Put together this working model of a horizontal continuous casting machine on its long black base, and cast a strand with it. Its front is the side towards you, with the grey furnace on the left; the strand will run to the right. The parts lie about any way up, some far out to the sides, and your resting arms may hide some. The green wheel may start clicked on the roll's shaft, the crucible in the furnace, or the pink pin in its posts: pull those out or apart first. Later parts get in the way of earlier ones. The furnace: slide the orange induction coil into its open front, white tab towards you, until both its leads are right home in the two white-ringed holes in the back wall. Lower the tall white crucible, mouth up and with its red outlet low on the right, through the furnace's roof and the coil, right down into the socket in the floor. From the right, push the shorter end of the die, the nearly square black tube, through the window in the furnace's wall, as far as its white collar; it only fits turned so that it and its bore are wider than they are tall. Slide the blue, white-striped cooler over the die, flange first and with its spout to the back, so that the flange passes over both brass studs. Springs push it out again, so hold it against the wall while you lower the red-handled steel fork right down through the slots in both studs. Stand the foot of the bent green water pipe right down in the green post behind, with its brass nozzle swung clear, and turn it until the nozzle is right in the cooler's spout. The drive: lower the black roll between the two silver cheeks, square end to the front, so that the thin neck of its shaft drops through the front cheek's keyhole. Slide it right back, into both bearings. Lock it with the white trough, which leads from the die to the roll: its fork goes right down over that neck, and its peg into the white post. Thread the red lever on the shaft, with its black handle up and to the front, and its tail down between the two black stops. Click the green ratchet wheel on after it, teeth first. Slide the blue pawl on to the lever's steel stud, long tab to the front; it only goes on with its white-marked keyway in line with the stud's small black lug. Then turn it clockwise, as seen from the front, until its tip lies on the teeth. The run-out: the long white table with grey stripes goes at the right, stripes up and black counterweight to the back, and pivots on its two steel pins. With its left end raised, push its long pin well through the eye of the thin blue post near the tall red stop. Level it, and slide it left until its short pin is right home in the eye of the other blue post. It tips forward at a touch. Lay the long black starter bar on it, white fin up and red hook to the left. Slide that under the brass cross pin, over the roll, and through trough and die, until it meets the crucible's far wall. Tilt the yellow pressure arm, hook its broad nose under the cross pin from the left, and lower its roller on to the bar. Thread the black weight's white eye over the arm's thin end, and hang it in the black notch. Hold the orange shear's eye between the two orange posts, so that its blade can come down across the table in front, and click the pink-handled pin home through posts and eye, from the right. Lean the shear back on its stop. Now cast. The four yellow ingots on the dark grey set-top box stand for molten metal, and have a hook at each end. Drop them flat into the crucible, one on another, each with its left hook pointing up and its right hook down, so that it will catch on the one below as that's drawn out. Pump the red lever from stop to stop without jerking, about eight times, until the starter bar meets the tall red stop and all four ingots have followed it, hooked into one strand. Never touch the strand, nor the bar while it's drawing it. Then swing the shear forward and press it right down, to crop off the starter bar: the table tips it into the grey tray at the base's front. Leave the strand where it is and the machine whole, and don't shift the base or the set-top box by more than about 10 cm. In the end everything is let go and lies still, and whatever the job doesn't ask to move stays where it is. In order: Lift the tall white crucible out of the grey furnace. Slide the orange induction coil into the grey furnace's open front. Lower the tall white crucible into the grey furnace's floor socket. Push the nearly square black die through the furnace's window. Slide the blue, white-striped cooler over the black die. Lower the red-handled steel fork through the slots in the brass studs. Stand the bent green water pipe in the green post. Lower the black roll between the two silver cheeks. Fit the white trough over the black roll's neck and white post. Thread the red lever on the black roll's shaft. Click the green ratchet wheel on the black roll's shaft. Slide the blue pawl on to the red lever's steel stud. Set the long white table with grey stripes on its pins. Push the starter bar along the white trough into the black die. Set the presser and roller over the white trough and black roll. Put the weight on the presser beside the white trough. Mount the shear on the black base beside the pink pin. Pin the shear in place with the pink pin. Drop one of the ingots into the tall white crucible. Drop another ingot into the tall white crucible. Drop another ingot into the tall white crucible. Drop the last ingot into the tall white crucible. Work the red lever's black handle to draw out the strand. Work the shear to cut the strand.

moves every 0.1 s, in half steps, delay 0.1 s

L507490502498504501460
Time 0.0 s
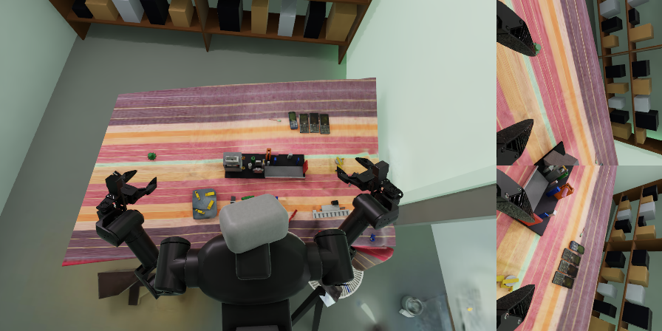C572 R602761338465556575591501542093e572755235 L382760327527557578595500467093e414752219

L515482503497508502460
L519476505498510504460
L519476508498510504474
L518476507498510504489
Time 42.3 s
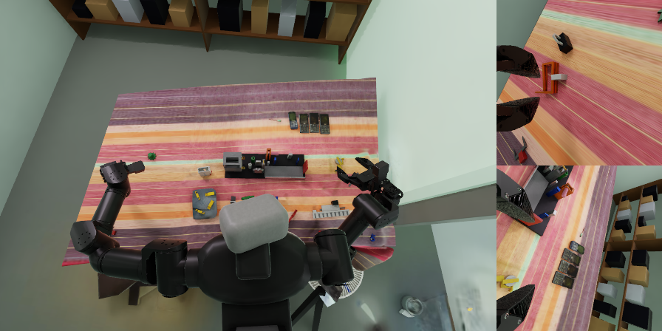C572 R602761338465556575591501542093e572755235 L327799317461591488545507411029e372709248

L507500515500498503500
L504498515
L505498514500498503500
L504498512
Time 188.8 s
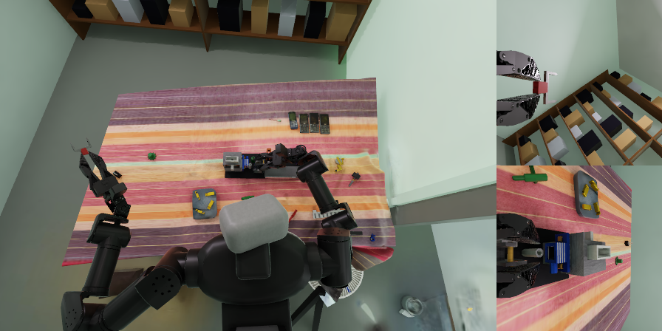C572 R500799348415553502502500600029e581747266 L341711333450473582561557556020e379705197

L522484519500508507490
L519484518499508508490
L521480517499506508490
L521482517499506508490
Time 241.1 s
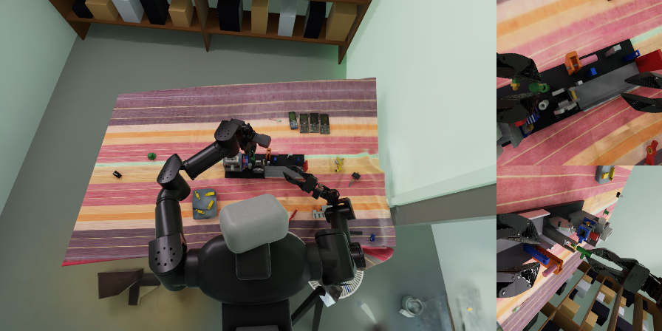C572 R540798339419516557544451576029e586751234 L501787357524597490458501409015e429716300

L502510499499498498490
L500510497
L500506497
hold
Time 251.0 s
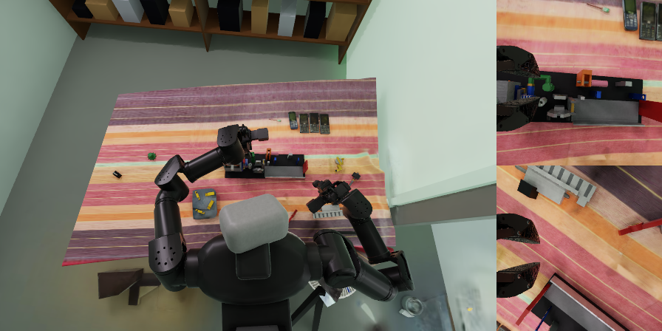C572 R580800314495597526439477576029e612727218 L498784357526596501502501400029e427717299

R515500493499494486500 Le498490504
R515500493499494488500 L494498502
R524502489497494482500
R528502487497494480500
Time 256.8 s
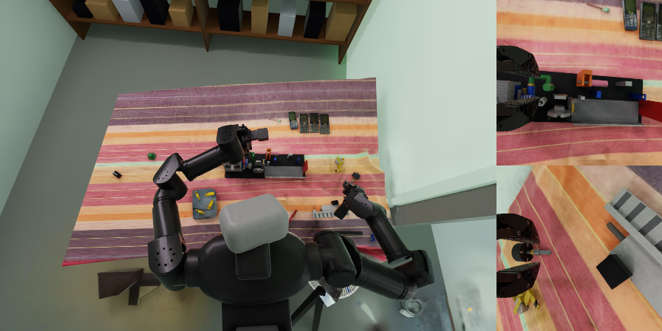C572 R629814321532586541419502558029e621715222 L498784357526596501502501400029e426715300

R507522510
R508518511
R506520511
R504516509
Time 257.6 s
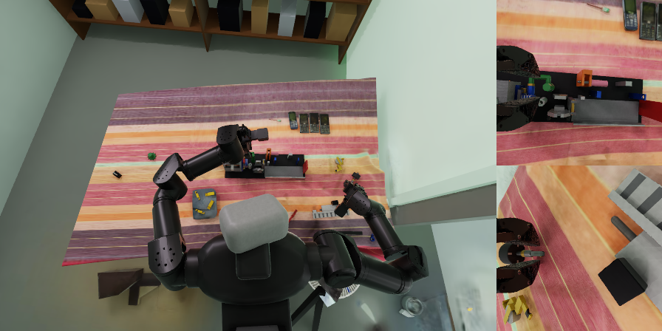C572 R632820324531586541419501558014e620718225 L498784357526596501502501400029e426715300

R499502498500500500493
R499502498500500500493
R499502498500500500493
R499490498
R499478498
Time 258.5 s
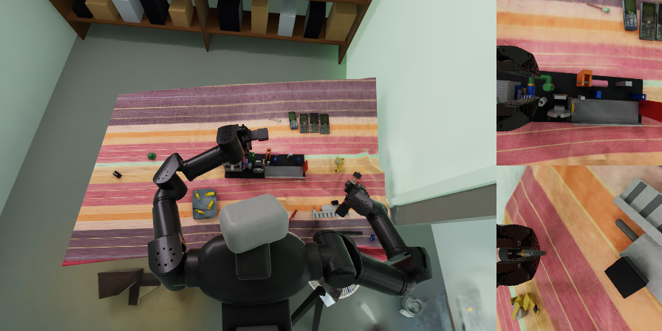C572 R631816324530586542419500558008e621716224 L498784357526596501502501400029e426715300

R500470500
R502482499
R500480500
R499476498
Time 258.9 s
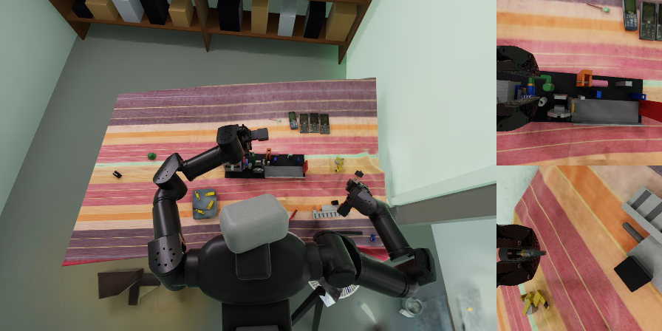C572 R632811324531586542419500558008e622713223 L498784357526596501502501400029e426715300

R501468502
R500468500
R500468500
R500476500
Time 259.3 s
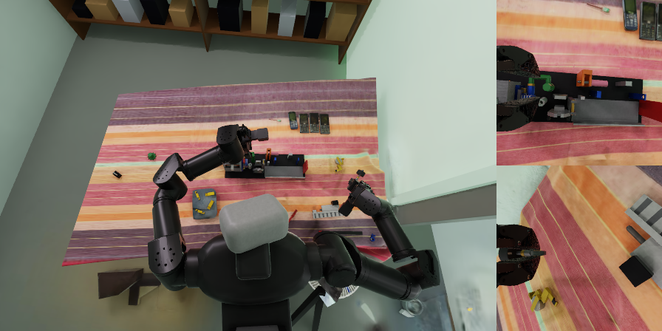C572 R631805324530586542419500558008e623711222 L498784357526596501502501400029e426715300

R500488500
hold
hold
hold
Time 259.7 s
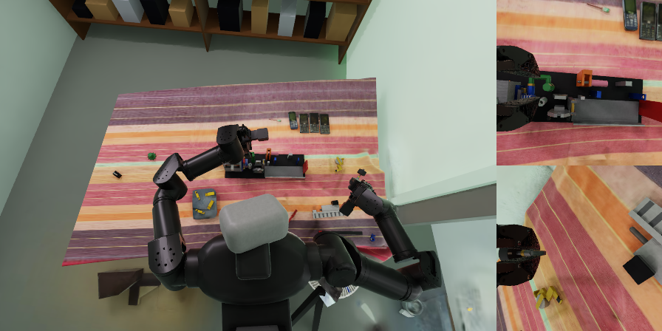C572 R632803324531586542419500558008e623710221 L498784357526596501502501400029e426715300

R499488498 L495496496498500497500
R500476500 L488492494495500496500
R501470502501500502493 L482490493496498495500
R501470502 L482488493496498495500
R503470500500498503493 L483488491495498494500
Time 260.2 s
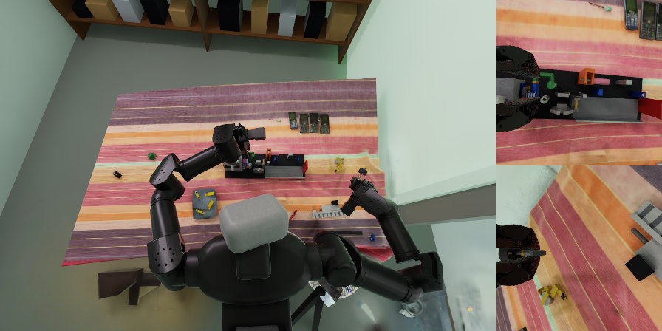C572 R631799324530586542419500558008e623709220 L496782356529596499503498400029e423714299

R501468502 L483488491495498494500
R502472503 L487490492496500495500
R493476500 L485490494496500495500
R484478499500498503493 L483490491495498494500
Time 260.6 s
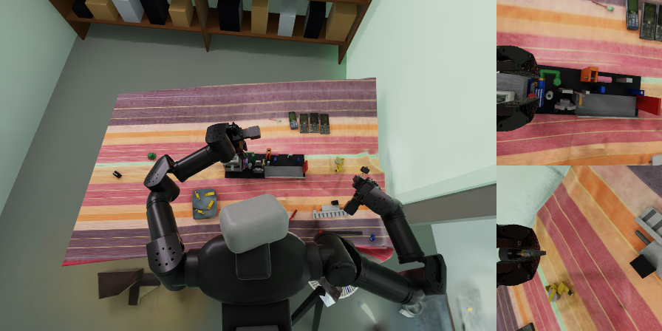C572 R631793324529586542418499557008e624708219 L492780354532595497504495400029e418714298

R481478502501496504493 L480488490495498494500
R484476502501496504493 L480488490495498494500
R483476501 L481486492495498494500
R482474503501498504493 L481488492495500494500
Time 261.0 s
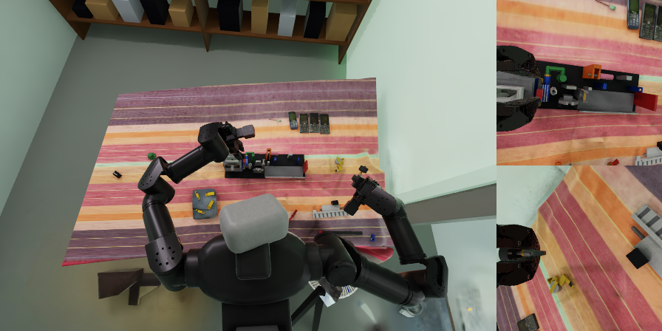C572 R628789324525587542417497555008e624707218 L488778352536593494505492400029e414714296

R480476503501496504493 L481488492495500494500
R490484503 L487492492
R484490502501498504493 L487490492496498495500
R476494501501496504493 L487490490495498494500
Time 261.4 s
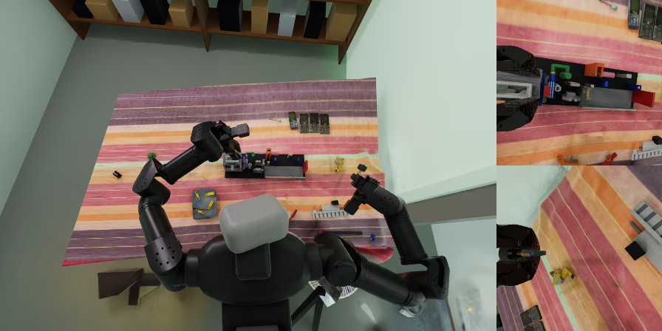C572 R624785324522588543416495554008e624707218 L485775351539592491505489401029e410714294

R471494502501496504493 L480488493496498495500
R468496501499496506493 L481488492496500495500
R470496503500496507493 L483488491495500494500
R471494505502494506493 L483488491495498494500
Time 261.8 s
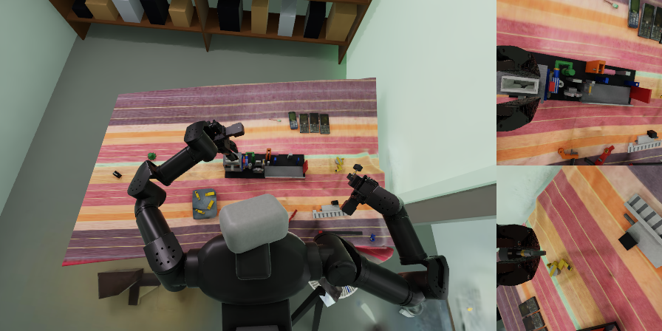C572 R619784325518588543415492552008e624707218 L482773349542590489505485401029e406714292

R468494504501494504493 L481488492495498494500
R471492505501496504493 L484490492496498495500
R471494505501496504493 L482490493496498495500
R471498505501496504493 L483488491495500494500
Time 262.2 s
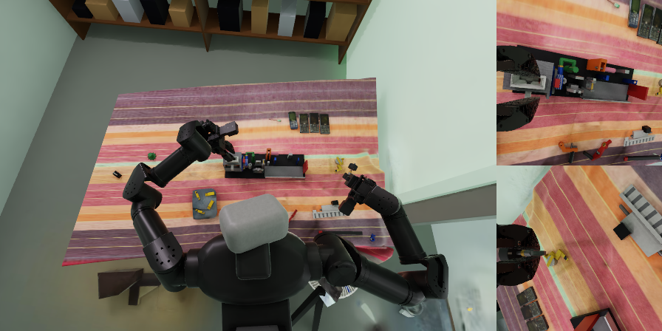C572 R613783325513589544413488549008e624707218 L478771347546588487506482402029e402713290

R468500504500496507493 L481488492495498494500
R468498504500496507493 L481488492495498494500
R468498504501496504493 L481488492495498494500
R468498504501496504493 L481488492496498495500
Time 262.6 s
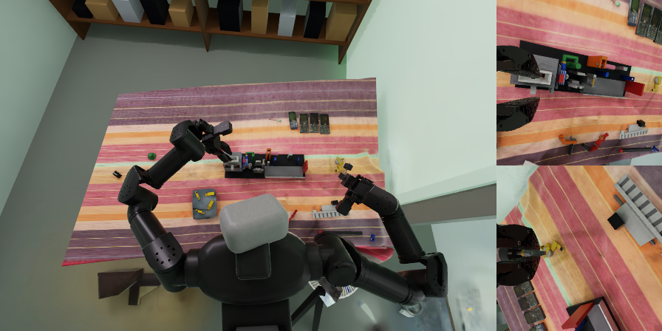C572 R607783325509589544413485547008e624707219 L474769345550585484506479403029e399713288

R468500504500496507493 L481490492496500495500
R471498505502496506493 L484490492496500495500
R471498505501496504493 L489494496
R468498504501496504493 L496498498
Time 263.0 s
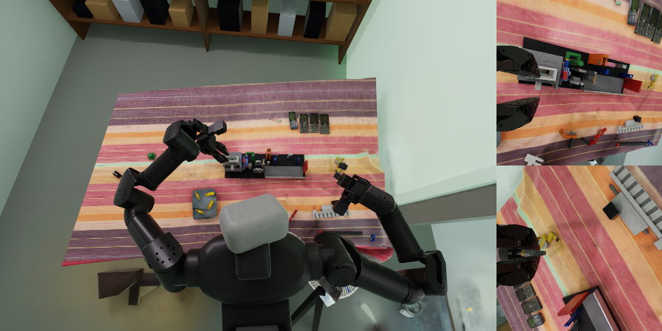C572 R601783326504589545412482544008e624707220 L471767344552584483506476403029e396713286

R468498504501496504493
R467500503500494507493
R468500504500494507493
R468498504501496504493
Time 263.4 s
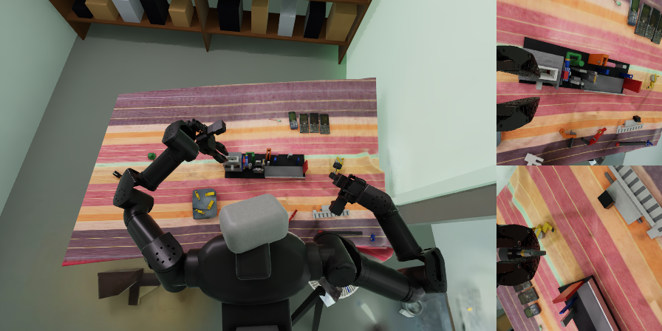C572 R595783326499589545412478541008e624707221 L471766344552583483506476403029e396713286

R468498504501496504493
R470498503501496504493
R471498505502496506493
R468498504500496507493
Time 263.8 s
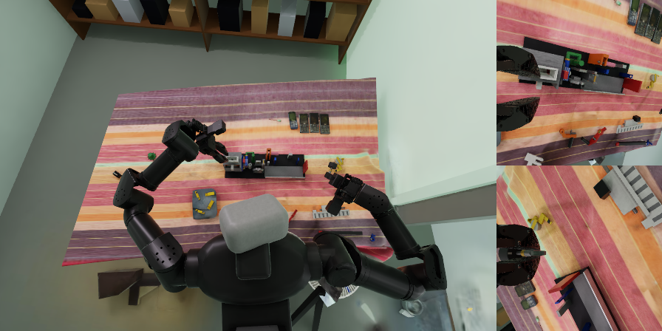C572 R589783327495589545411476539008e625707223 L471766344552583483506476403029e396713285

R468500504499496506493
R466498505501496504493
R465498504502494506493
R467498503500494507493
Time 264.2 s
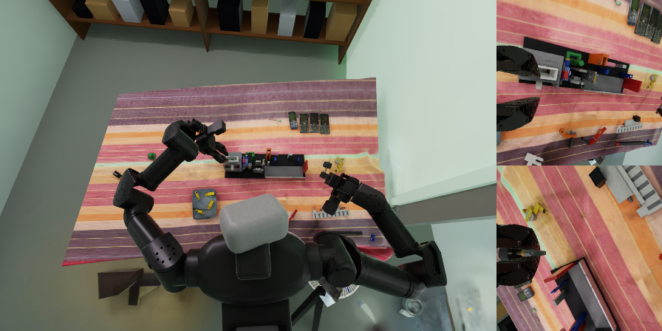C572 R583783327491589545411472537008e625707225 L471766344552583483506476403029e396713285

R470500503499496506493
R471498505501496504493
R467498503502496506493
R467498503500496507493
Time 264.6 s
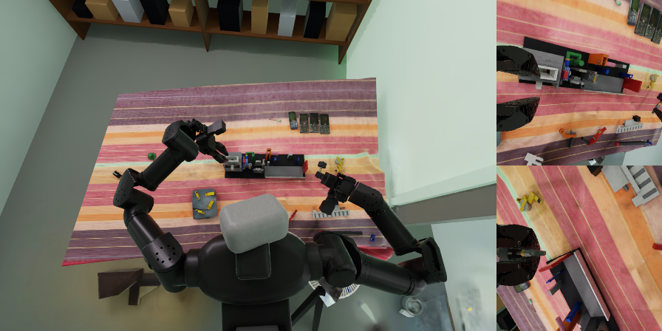C572 R578783327486588545411469534008e626707227 L471766344552583483506476403029e396713285

R467500503499494506493
R469498506501496504493
R468498504502496506493
R465498504500494507493
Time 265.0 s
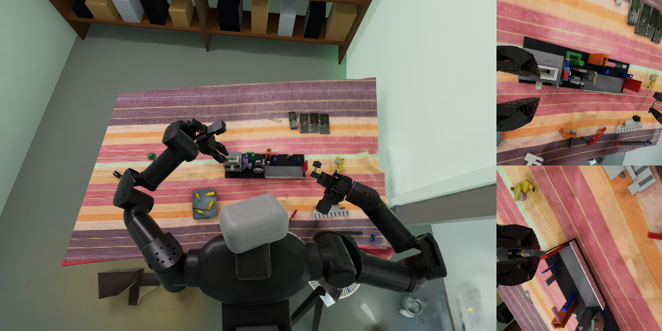C572 R571783328482588544411466531008e626707230 L471766344552583483506476403029e396713285

R468498504499496506493
R471498505501496504493
R470500503501496504493
R470498503502496506493
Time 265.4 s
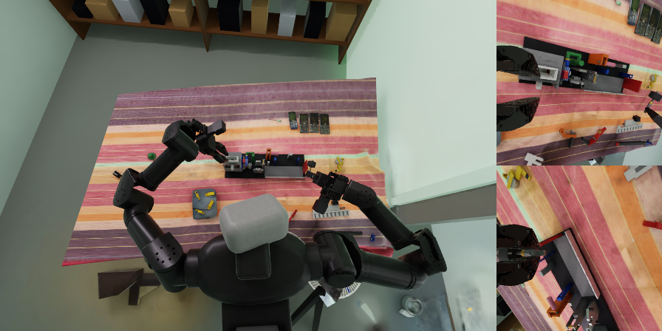C572 R565783328477587544412463529008e627706232 L471766344552583483506476403029e396713285

R467498503502494506493
R467498503499496506493
R468498504499496506493
R468498504502494506493
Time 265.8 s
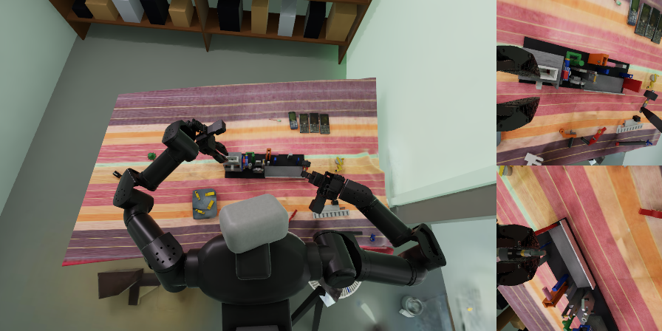C572 R559783329473586543413459526008e627706235 L471766344552583483506476403029e396713285

R470498503502496506493
R472498503501496504493
R470498503501496504493e502498519
R468498504500496507493
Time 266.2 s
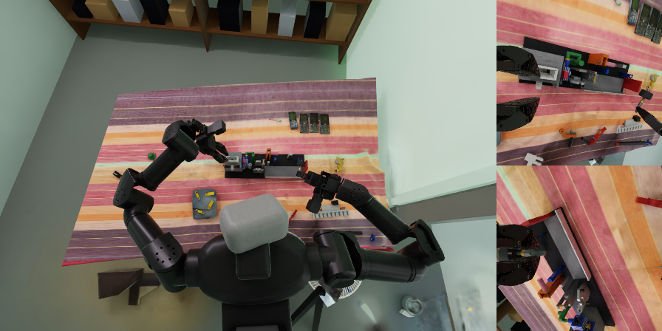C572 R554783329468585543413456524008e627707238 L471766344552583483506476403029e396713285

R467498503500494507493
R470498503501496504493
R468498504501496504493
R468498504500496507493
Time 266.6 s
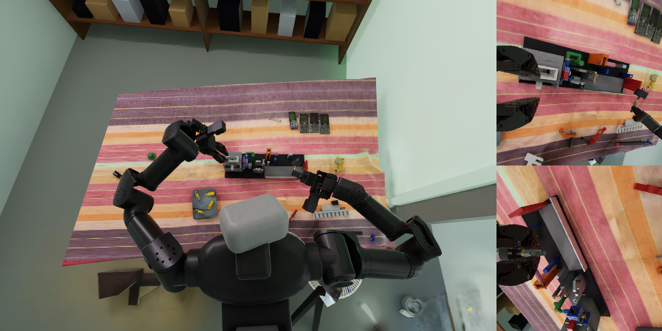C572 R547783329464584541414453521008e626708241 L471766344552583483506476403029e396713285

R471498505500496507493
R472498503501496504493
R471498505501496504493
R469498506502496506493
